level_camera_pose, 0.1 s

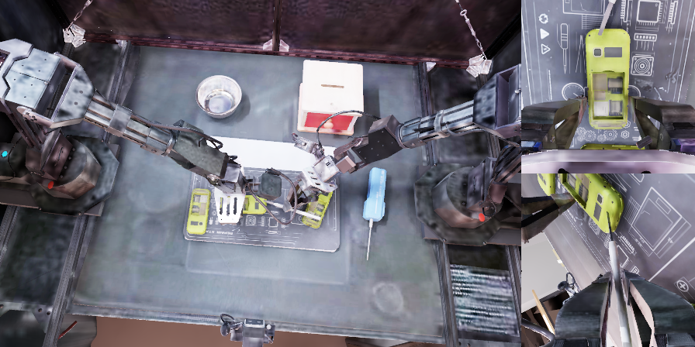R 78 817 240, -71 59 -38, 55 80 24, 7. L -49 841 256, 13 99 -1, -2 0 -100, 46. Camera 865, 2 93 37, 100 -2 0
R520704310429559462555580524007 L488710314513599499498500400046

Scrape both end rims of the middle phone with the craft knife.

R520704313428559464555580522000 L488710314513599499498500400001
